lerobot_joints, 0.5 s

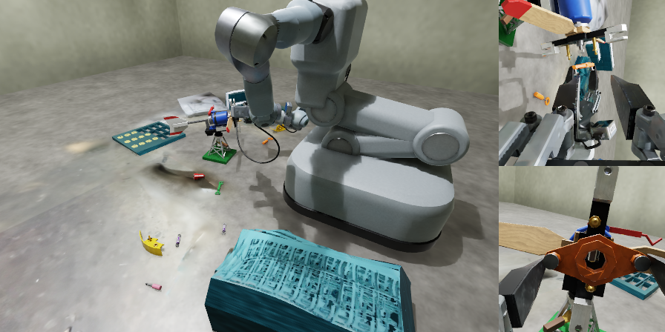R joints -58 46 -44 90 3 35 45, 381 -52 260, 86 50 7, 47 -85 22, 83. L joints 45 -2 58 -130 -131 -22 26, 289 124 350, 66 -66 -36, 19 -31 93, 26. Camera -277 1069 770, 41 -73 -54, -87 -49 1
{"right_j1.pos": -57.5, "right_j2.pos": 46.2, "right_j3.pos": -44.4, "right_j4.pos": 90.1, "right_j5.pos": 2.7, "right_j6.pos": 35.0, "right_j7.pos": 45.5, "right_grip.pos": 82, "left_j1.pos": 44.8, "left_j2.pos": -2.4, "left_j3.pos": 58.3, "left_j4.pos": -129.6, "left_j5.pos": -130.9, "left_j6.pos": -21.5, "left_j7.pos": 25.5, "left_grip.pos": 26}

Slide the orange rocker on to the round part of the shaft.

{"right_j1.pos": -57.8, "right_j2.pos": 48.4, "right_j3.pos": -42.0, "right_j4.pos": 88.5, "right_j5.pos": 3.2, "right_j6.pos": 35.0, "right_j7.pos": 43.4, "right_grip.pos": 41, "left_j1.pos": 44.8, "left_j2.pos": -2.4, "left_j3.pos": 58.3, "left_j4.pos": -129.6, "left_j5.pos": -130.9, "left_j6.pos": -21.5, "left_j7.pos": 25.5, "left_grip.pos": 26}
